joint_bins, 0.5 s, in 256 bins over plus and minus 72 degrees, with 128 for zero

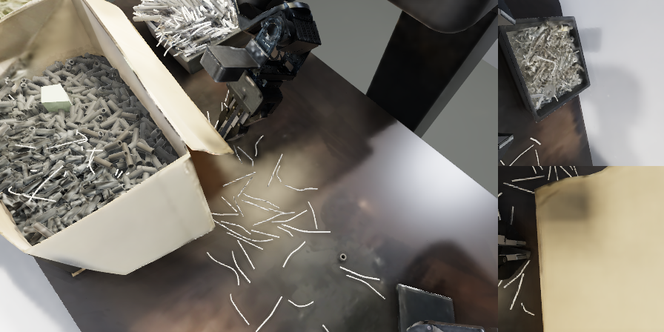R joints 26 -28 37 -121 -49 24 -61, 235 -124 26, 57 -9 -81, -15 -99 0, 10. L joints 31 11 21 -130 0 42 -34, 359 335 142, 79 -22 -58, -28 -96 -2, 107. Camera 458 180 620, -31 -34 -89, -75 67 0

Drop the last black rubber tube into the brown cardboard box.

135 125 127 115 128 131 121 0 128 128 128 128 128 128 128 255
